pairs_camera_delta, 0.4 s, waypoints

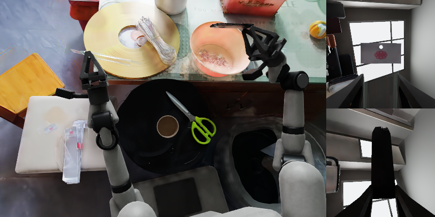R 249 -224 608, -76 -56 -34, 33 13 -94, 29. L -208 -148 595, -18 -98 -13, 19 10 -98, 42. Camera 719, 11 -37 -92

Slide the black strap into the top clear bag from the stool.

R: position x=-63 y=-5 z=-12 rotation rx=+8.4 ry=+7.7 rz=-2.8 grip=-13 | L: position x=+17 y=-16 z=-5 rotation rx=+6.6 ry=+4.5 rz=-6.8 grip=-12
